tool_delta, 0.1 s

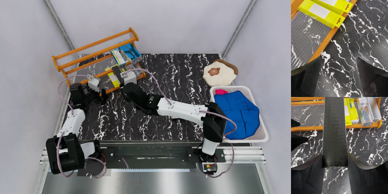R -111 714 464, -45 36 82, 88 3 47, 37. L -269 810 502, 43 44 79, 88 0 -48, 67. Camera 941, -2 86 51, 100 2 0

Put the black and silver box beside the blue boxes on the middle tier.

R503496507497500500490 L500500500500500500501
